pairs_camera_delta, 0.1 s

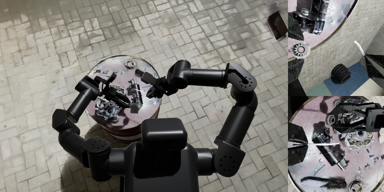R 27 -13 1175, -38 15 91, 41 -86 31, 3. L -96 58 1251, 81 52 28, -4 52 -85, 41. Camera 1298, -1 -34 -94

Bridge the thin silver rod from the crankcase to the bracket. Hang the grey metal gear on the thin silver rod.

R: rotation rx=-0.1 ry=+0.0 rz=-0.1 grip=-3 | L: position x=+2 y=-33 z=-13 rotation rx=-12.4 ry=+0.9 rz=-11.3 grip=-41
